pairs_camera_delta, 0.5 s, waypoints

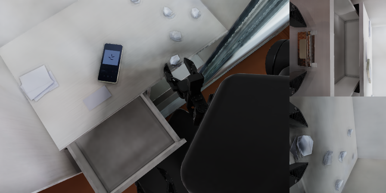R 128 -137 833, -28 -79 54, 95 -29 6, 74. L 8 306 827, -56 -66 49, 80 -58 14, 90. Camera 949, 0 -23 -97

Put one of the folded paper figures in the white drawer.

R: position x=-2 y=+1 z=+7 rotation rx=+0.1 ry=-0.1 rz=-0.1 grip=-1 | L: position x=+0 y=+0 z=+0 grip=+1
